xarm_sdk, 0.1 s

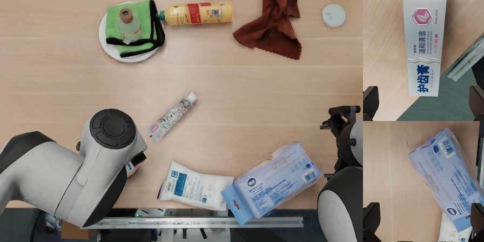R 332 -249 312, 1 1 -100, -100 -1 -1, 85. L 286 241 156, -21 34 -92, -83 -56 -2, 85. Camera 281 22 902, 18 2 -98, 0 -100 -2
right.set_servo_cartesian([332.1, -248.7, 312.5, -179.4, 0.8, -89.5])
right.set_gripper_position(849)
left.set_servo_cartesian([286.0, 240.8, 155.5, -178.6, 23.3, -55.2])
left.set_gripper_position(845)

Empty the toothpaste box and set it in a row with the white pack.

left.set_servo_cartesian([283.9, 231.2, 158.4, -180.3, 24.3, -56.3])
left.set_gripper_position(850)
